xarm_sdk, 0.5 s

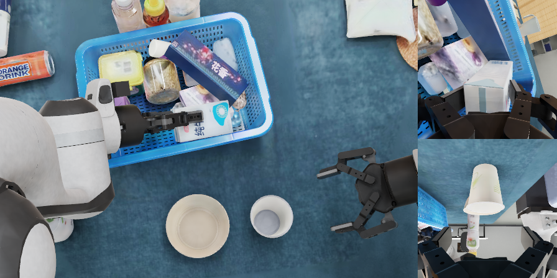R 303 -195 148, -10 86 -49, -99 -11 1, 85. L 496 36 91, 22 -86 -45, -29 -50 81, 48. Camera 161 22 1031, 29 -2 -96, -8 -100 0
right.set_servo_cartesian([302.8, -194.8, 148.2, 178.9, 60.5, -84.5])
right.set_gripper_position(848)
left.set_servo_cartesian([496.0, 36.1, 91.2, 119.2, -21.5, 2.9])
left.set_gripper_position(484)

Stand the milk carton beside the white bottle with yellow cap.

right.set_servo_cartesian([302.6, -194.8, 148.3, 178.8, 60.5, -84.6])
right.set_gripper_position(849)
left.set_servo_cartesian([495.1, 38.4, 141.6, 132.1, -19.7, -1.5])
left.set_gripper_position(250)
